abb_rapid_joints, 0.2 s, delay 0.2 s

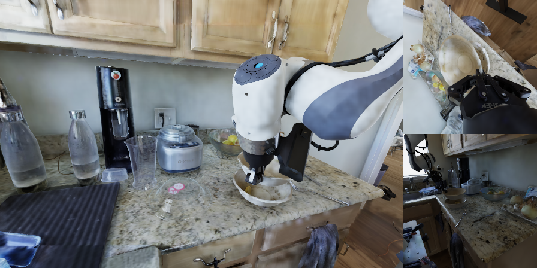R joints 6 24 49 -119 -53 111 53, 409 337 133, 29 -47 -84, -44 71 -55, 8. Camera 89 679 398, 87 -39 -31, -39 -92 5
MoveAbsJ [6.4,24.4,48.6,-119.3,-52.7,110.8,53.3], vmax, fine, tool0;
g_MoveTo 8.2;

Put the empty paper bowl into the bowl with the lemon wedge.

MoveAbsJ [9.6,28.7,46.3,-114.8,-54.5,107.6,55.2], vmax, fine, tool0;
g_MoveTo 0.1;
